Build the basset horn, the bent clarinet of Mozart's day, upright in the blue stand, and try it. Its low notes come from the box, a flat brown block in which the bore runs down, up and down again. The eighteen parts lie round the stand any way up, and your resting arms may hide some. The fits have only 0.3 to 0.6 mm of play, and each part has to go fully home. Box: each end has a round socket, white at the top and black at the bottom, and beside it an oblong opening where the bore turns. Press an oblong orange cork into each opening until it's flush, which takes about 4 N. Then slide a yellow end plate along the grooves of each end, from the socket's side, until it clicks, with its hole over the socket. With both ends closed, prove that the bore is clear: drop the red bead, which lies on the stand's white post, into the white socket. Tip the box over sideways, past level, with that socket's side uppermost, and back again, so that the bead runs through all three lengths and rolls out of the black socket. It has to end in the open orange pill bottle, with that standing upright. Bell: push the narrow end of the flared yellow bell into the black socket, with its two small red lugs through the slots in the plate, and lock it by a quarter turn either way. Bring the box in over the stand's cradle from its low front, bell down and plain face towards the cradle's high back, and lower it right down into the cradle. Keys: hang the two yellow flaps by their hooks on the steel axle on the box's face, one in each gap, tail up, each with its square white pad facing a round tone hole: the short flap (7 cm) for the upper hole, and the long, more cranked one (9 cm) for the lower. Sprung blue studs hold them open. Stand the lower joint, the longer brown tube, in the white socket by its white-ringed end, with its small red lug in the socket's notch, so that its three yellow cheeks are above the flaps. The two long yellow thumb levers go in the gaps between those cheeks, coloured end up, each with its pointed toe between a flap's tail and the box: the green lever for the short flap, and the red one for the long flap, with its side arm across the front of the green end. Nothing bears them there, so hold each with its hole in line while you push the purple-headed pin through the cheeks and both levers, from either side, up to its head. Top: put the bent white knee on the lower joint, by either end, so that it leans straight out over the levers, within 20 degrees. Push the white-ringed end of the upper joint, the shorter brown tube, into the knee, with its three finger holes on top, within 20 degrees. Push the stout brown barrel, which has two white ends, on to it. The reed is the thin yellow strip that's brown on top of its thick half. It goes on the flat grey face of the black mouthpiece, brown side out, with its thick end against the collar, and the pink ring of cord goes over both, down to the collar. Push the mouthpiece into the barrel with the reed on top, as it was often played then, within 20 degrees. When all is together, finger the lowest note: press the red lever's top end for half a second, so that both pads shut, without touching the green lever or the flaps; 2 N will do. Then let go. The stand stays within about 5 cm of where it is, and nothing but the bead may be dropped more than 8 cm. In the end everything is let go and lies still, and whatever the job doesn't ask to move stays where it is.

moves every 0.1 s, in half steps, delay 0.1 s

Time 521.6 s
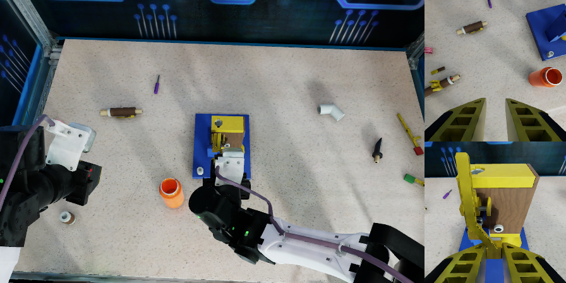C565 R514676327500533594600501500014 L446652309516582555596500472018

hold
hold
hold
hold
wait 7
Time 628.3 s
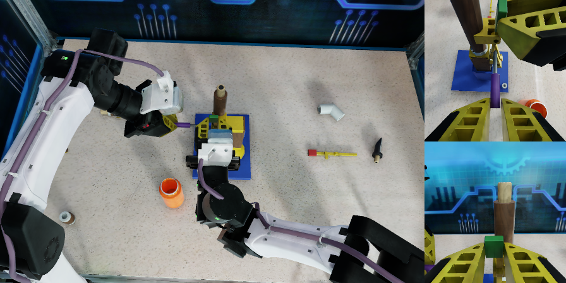C565 R506644333500489599600502500017 L486652333569572501503499400009

hold
L501502502500502496492
L504504503500502491492
L505504502500502487492
L510502502500504482492
L510494502503504483492
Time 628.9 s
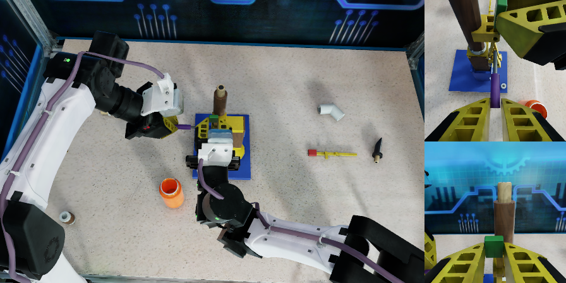C565 R506644333500489599600502500017 L487654333570571500502497400009

L508488503505504487492
L504488505504502489492
L502488504503502492492
R502496499 L501488502503502492492
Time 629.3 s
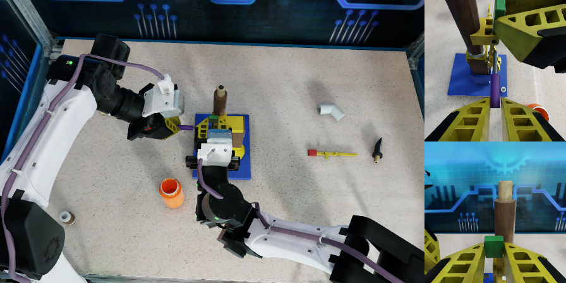C565 R506644333500489599600501500017 L488654333572569499501498400009

R502494499 L501488502503502492492
R502494499 L499490503502500495492
R502494499 L499492503
R502494499 L499494503
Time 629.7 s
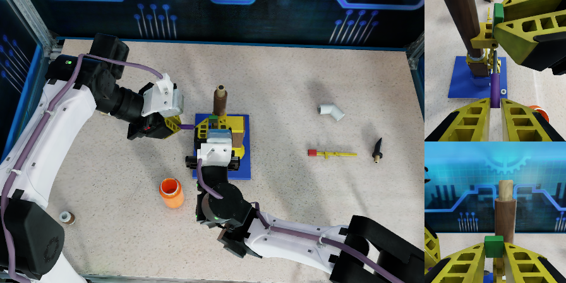C565 R506644334500490599600501500017 L488653333574567499501498400009

R502494499 L498496501
R502494499
R502494499
hold
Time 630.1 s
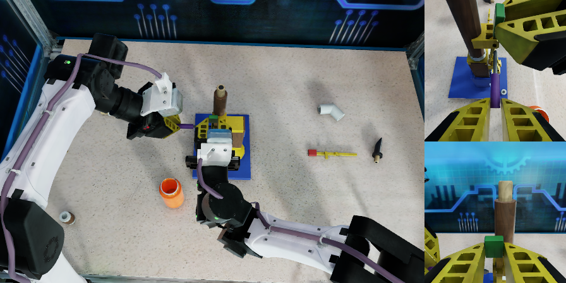C565 R506644333500489599600501500017 L488653333574567499501498400009

hold
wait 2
L506498499
L513496498499500498492
L513496498
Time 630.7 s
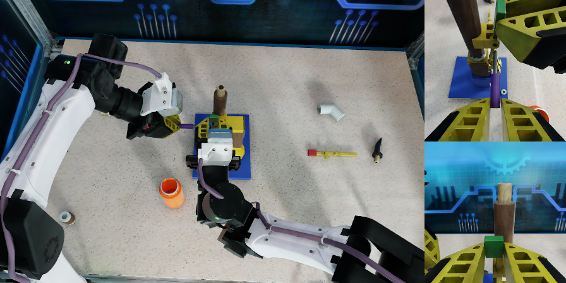C565 R506643333500489599600501500017 L488653333574567499501498400009

L513498498
L513498498
L514498498
L518498496
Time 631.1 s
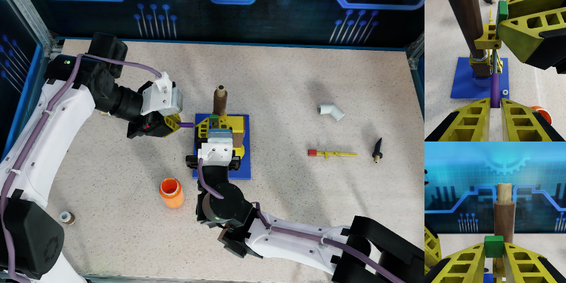C565 R506643333500489599600501500017 L488653334575567500501499400009

L517498494
L515498495
L513498494
L511500495
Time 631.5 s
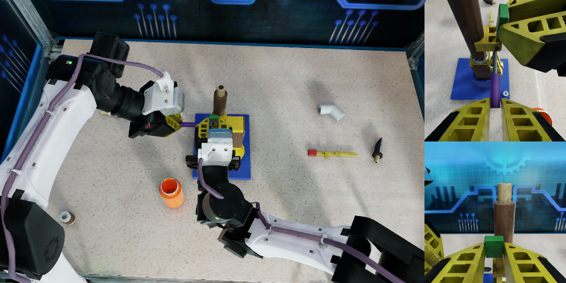C565 R506643333500489599600501500017 L489653334575566500501499400009

L511498495
L511500495
L509500496
L505500497
L505500497
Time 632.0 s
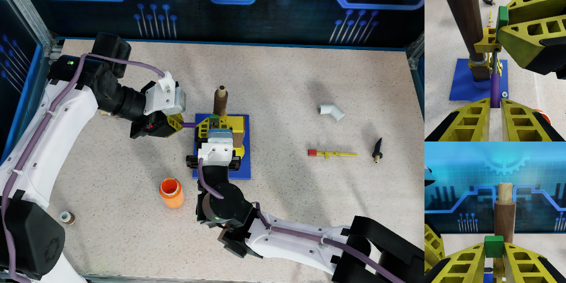C565 R506643333500489599600501500017 L489653334575566500502498400009

L505500497
L504500498
L504500498
L504500498
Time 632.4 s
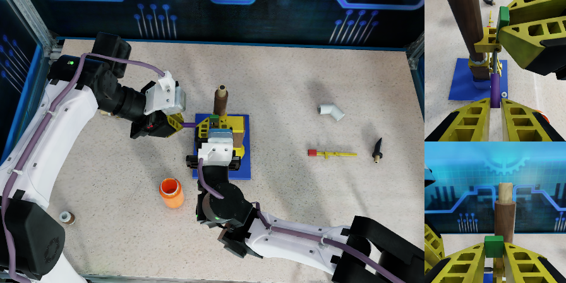C565 R507643333500489599600501500017 L489653334575566500502497400009

L504500498
L504500498
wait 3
L492502502
L489502501
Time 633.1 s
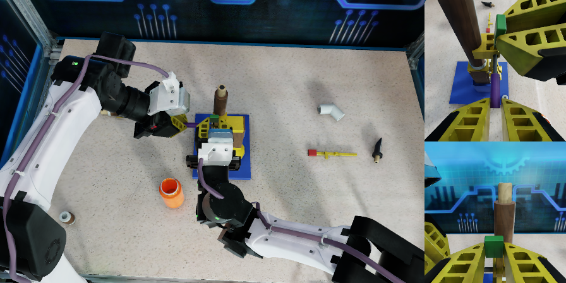C565 R507643333500489599600501500017 L491652334575566500500499400009

L489502501
L497502499498500501492
L505502497
L510502497
L509502500
L511502499
L513502500
L515502499
